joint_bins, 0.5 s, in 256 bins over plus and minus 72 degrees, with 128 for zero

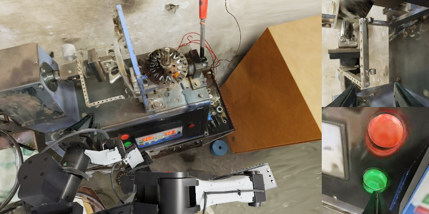R joints 76 148 48 52 46 37, 214 119 180, 81 28 -52, 33 -94 1, 0. L joints -5 38 30 -17 18 88, 270 156 518, 83 -38 -41, -44 0 -90, 40. Camera 122 17 1015, 28 -7 -96, -26 -97 0

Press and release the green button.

125 131 131 131 126 124 0 128 128 128 128 128 128 105
